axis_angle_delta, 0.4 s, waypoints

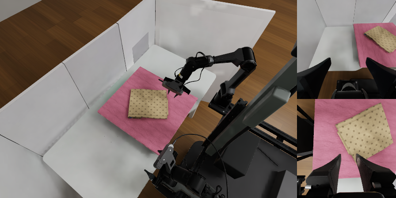R 248 -84 197, 12 35 -93, 98 13 18, 37. L 99 306 261, 78 2 -63, 1 -100 -2, 100. Camera 10 463 1116, 31 -41 -86, -80 -60 0

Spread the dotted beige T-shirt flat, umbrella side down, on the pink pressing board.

right position: -2.4 6.8 -3.8; rotation: 0.00 -0.04 1.00 28.5; gripper: 3.6
